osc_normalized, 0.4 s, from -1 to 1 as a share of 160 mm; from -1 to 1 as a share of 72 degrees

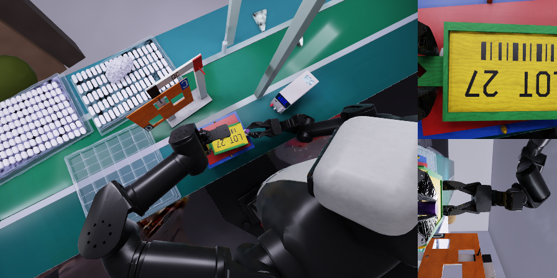R 285 -65 170, 36 89 27, 93 -37 1, 18. L 335 137 131, -5 -19 -98, -97 24 0, 38. Camera 227 192 927, 16 -10 -98, -53 -85 0

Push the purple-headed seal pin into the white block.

[-0.003, 0.000, 0.013, 0.003, -0.003, -0.001, 0.36, 0.000, 0.000, 0.000, 0.000, 0.000, 0.000, 1.00]
